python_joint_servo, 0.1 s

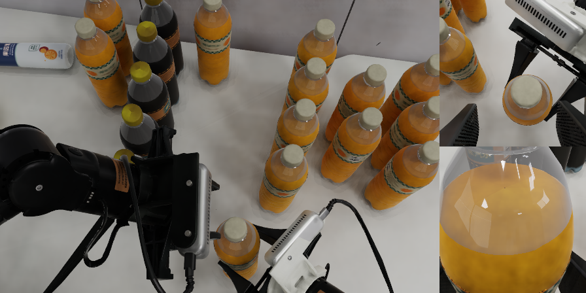R joints 45 78 -14 -18 -33 7, 193 -47 165, 45 76 -47, 86 -51 -1, 63. L joints -44 78 -71 -27 54 47, 208 2 312, 12 -65 -75, -99 -17 0, 52. Camera 80 -32 865, 35 6 -93, 15 -99 0
right.servo_j([0.789, 1.366, -0.246, -0.318, -0.580, 0.128])
right.gripper.move(0.063)
left.servo_j([-0.762, 1.370, -1.245, -0.464, 0.941, 0.826])
left.gripper.move(0.052)

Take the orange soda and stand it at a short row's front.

right.servo_j([0.795, 1.338, -0.284, -0.314, -0.613, 0.137])
right.gripper.move(0.050)
left.servo_j([-0.768, 1.375, -1.249, -0.478, 0.943, 0.828])
